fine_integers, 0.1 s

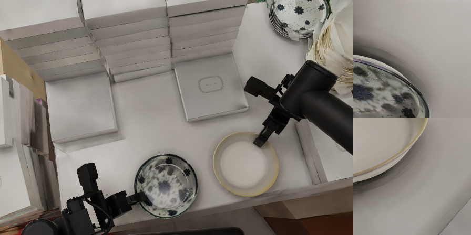R 401 -252 35, -45 37 -81, 62 -53 -58, 6. L 263 116 30, 21 -61 -77, 26 -72 64, 4. Camera 221 14 987, 28 -2 -96, -8 -100 0
40150,-25194,3510,-23200,-10768,3567,584,26252,11589,2974,24110,4192,1367,373

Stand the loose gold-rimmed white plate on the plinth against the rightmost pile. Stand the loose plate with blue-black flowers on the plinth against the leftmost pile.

40583,-25117,5672,-23183,-10795,3442,0,26596,11563,5237,23989,4168,1528,0
